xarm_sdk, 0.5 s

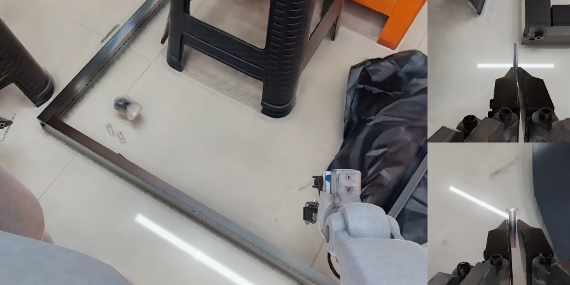R 444 -304 69, 35 26 -90, 59 -81 0, 8. L 177 349 101, 52 6 -85, 11 -99 0, 3. Camera 83 -309 951, 35 27 -89, 61 -79 0
right.set_servo_cartesian([444.0, -304.5, 69.3, -180.0, -25.9, 35.8])
right.set_gripper_position(64)
left.set_servo_cartesian([176.5, 348.7, 100.6, -179.8, -31.8, 6.1])
left.set_gripper_position(23)

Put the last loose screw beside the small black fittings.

right.set_servo_cartesian([442.8, -291.1, 71.4, -180.2, -26.1, 36.8])
right.set_gripper_position(0)
left.set_gripper_position(0)
